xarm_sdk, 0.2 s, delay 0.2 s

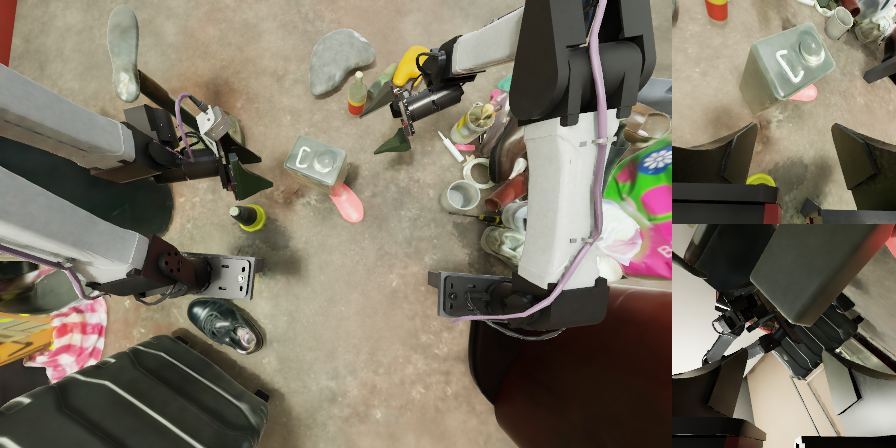R 347 -40 225, -29 88 -36, -60 -47 -65, 87. L 237 209 237, 36 -83 -43, -76 -52 38, 87. Camera 67 5 741, 11 5 -99, 7 -100 -4
right.set_servo_cartesian([347.0, -40.5, 224.5, -119.4, 42.1, -2.4])
right.set_gripper_position(850)
left.set_servo_cartesian([236.5, 208.9, 237.4, 138.1, -55.0, -19.2])
left.set_gripper_position(850)

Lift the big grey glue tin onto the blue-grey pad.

finish()
